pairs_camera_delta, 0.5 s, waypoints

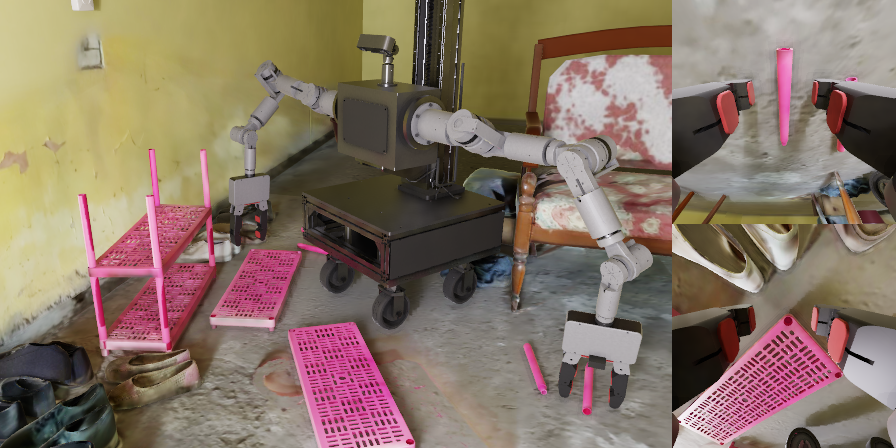R -381 66 2577, -7 93 35, 76 -18 62, 106. L 706 475 1650, 11 81 58, -90 -16 40, 106. Camera 1042, 0 -94 -34

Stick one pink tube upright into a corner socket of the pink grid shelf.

R: rotation rx=+0.0 ry=+0.1 rz=+0.0 grip=-1 | L: position x=+0 y=+4 z=+1 rotation rx=+0.0 ry=+0.4 rz=-0.1 grip=-1
